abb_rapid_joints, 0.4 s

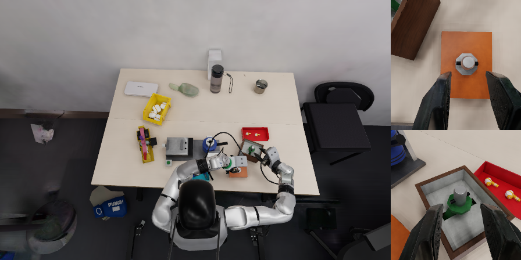R joints -11 -85 20 27 75 -10 53, 302 -318 104, 75 52 -41, 57 -82 -1, 37. L joints -104 -6 -70 37 -60 54 -25, 230 -203 74, -3 -57 -82, -100 4 0, 33. Camera 2 0 1058, 41 0 -91, -4 -100 -2
T_ROB_R: MoveAbsJ [-11.2,-84.8,19.7,26.6,75.0,-9.7,52.9], vmax, fine, tool0;
T_ROB_R: g_MoveTo 36.6;
T_ROB_L: MoveAbsJ [-104.0,-5.9,-69.9,36.9,-59.7,54.3,-25.1], vmax, fine, tool0;
T_ROB_L: g_MoveTo 33.4;

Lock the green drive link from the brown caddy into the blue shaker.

T_ROB_R: MoveAbsJ [-14.9,-83.2,21.4,26.6,72.5,-8.4,51.4], vmax, fine, tool0;
T_ROB_R: g_MoveTo 35.6;
T_ROB_L: g_MoveTo 34.4;
